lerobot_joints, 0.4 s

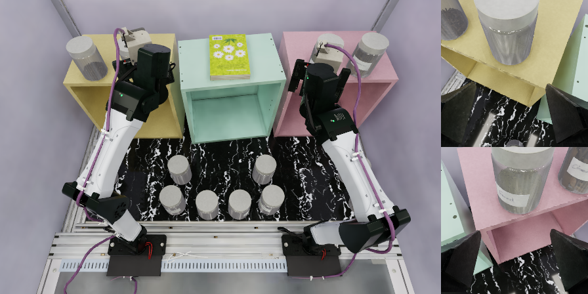R joints 18 79 91 -27 38 6, 406 -274 408, 92 -34 -20, -34 -94 4, 87. L joints -27 95 122 -55 -48 -20, 406 233 427, 86 40 -31, 41 -91 -3, 87. Camera -144 4 974, 49 1 -87, 0 -100 -1
{"right_j1.pos": 18.4, "right_j2.pos": 79.2, "right_j3.pos": 91.4, "right_j4.pos": -27.1, "right_j5.pos": 37.9, "right_j6.pos": 5.8, "right_grip.pos": 100, "left_j1.pos": -27.4, "left_j2.pos": 95.5, "left_j3.pos": 122.3, "left_j4.pos": -55.3, "left_j5.pos": -48.3, "left_j6.pos": -20.4, "left_grip.pos": 100}

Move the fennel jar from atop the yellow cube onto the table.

{"right_j1.pos": 18.2, "right_j2.pos": 79.4, "right_j3.pos": 93.6, "right_j4.pos": -26.3, "right_j5.pos": 37.8, "right_j6.pos": 5.4, "right_grip.pos": 100, "left_j1.pos": -27.0, "left_j2.pos": 96.1, "left_j3.pos": 124.2, "left_j4.pos": -54.8, "left_j5.pos": -48.6, "left_j6.pos": -20.2, "left_grip.pos": 100}
